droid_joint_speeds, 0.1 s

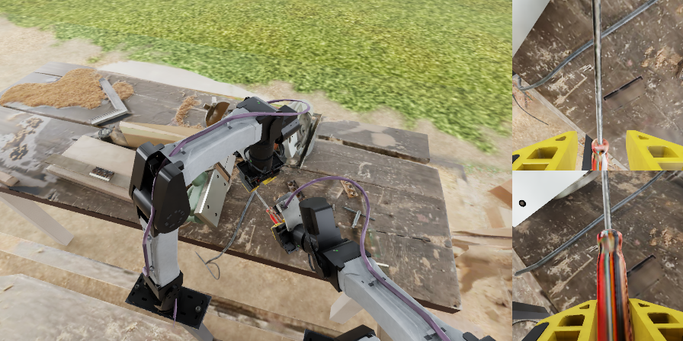R joints 38 65 32 -8 -10 -8, 237 -8 129, 48 59 -65, 77 -63 -1, 19. L joints -28 106 101 -85 -4 -79, 310 78 187, 5 5 -100, 78 -63 1, 33. Camera -107 -44 777, 60 19 -78, 30 -95 0

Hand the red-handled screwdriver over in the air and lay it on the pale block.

[0.00, 0.01, 0.01, -0.03, -0.02, 0.00, 1.00, -0.04, 0.01, 0.00, 0.00, 0.00, -0.04, 0.67]
